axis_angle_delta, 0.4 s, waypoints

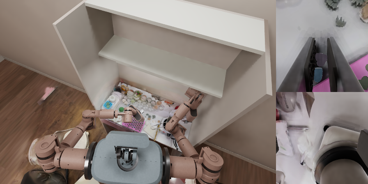R 422 -420 131, 0 1 -100, -100 2 0, 82. L 452 -55 17, 26 -31 -91, -77 -64 0, 11. Camera -103 -38 1274, 54 2 -84, 7 -100 2

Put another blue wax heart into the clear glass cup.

right position: 0.0 0.0 0.0
left position: 0.2 0.3 1.0; rotation: 0.52 0.50 -0.69 0.1; gripper: 0.4
